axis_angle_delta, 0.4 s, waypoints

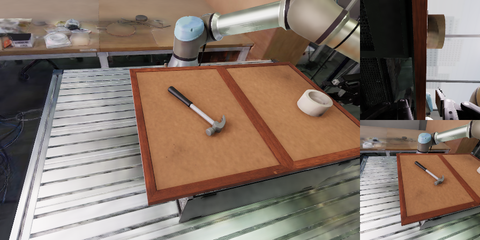R -329 422 190, 90 -43 -5, 5 -2 100, 40. Camera 301 744 508, -28 -63 -73, -95 29 12

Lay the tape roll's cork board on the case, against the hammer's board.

position: -5.0 -2.0 3.4; rotation: 0.23 0.69 0.69 18.8; gripper: 4.0
